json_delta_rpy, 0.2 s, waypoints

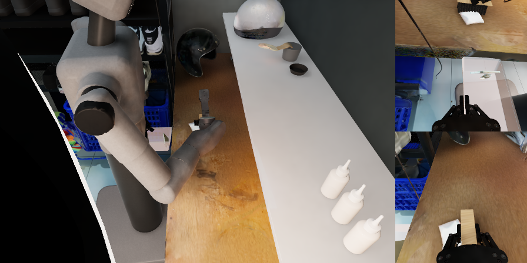R 318 200 43, 6 82 -57, 100 -7 0, 28. L 69 258 -33, 72 -19 -66, -12 -98 15, 3. Camera 160 -720 873, 10 71 -69, 99 -14 0

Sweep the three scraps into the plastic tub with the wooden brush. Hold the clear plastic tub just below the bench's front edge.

{"right": {"position": {"x": -37.2, "y": -3.6, "z": -0.5}, "rotation": {"roll": 0.0, "pitch": 0.0, "yaw": 2.6}, "grip": 0.00}, "left": {"position": {"x": 0.0, "y": -0.1, "z": 0.0}, "grip": 0.00}}
